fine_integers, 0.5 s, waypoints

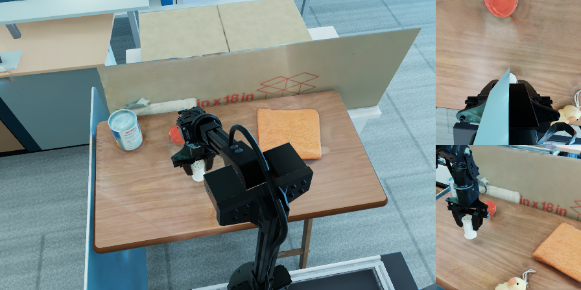R 268 66 66, -1 0 -100, 17 -99 -1, 28. Camera -103 80 692, 55 -9 -83, -16 -99 -1
26765,6582,6570,-31254,-2705,114,2807

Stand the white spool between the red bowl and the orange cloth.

26825,6657,7686,-31222,-2721,-198,0
